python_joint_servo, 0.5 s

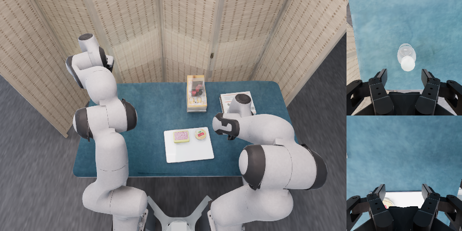R joints 24 -8 -29 -153 -7 145 38, 412 -277 149, 0 1 -100, -99 -13 0, 64. L joints -7 31 30 -84 -16 110 69, 668 445 267, -1 0 -100, -100 -3 1, 60. Camera -151 2 1240, 52 3 -85, 3 -100 -1
right.servo_j([0.416, -0.141, -0.502, -2.669, -0.114, 2.538, 0.671])
right.gripper.move(0.064)
left.servo_j([-0.119, 0.549, 0.524, -1.458, -0.287, 1.925, 1.201])
left.gripper.move(0.060)

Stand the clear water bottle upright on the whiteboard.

left.servo_j([-0.137, 0.541, 0.508, -1.576, -0.287, 2.039, 1.200])
